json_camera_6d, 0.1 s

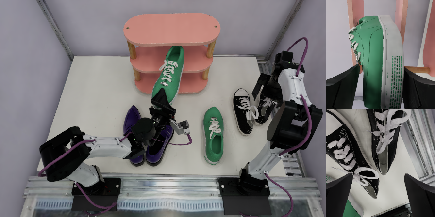R 462 -33 949, 25 28 93, 85 40 -35, 87. L 2 -49 835, 49 -78 38, 5 47 88, 62. Camera 947, -2 -51 -86
{"right": {"position": [0.462, -0.033, 0.949], "rotation": [0.467, -0.874, 0.132, 0.847, 0.399, -0.351], "gripper": 0.087}, "left": {"position": [0.002, -0.049, 0.835], "rotation": [0.870, 0.415, -0.268, 0.050, 0.466, 0.883], "gripper": 0.062}}

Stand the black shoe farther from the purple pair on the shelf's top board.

{"right": {"position": [0.483, -0.036, 0.975], "rotation": [0.445, -0.890, 0.098, 0.855, 0.390, -0.343], "gripper": 0.089}, "left": {"position": [-0.005, -0.081, 0.857], "rotation": [0.904, 0.364, -0.222, 0.024, 0.478, 0.878], "gripper": 0.021}}
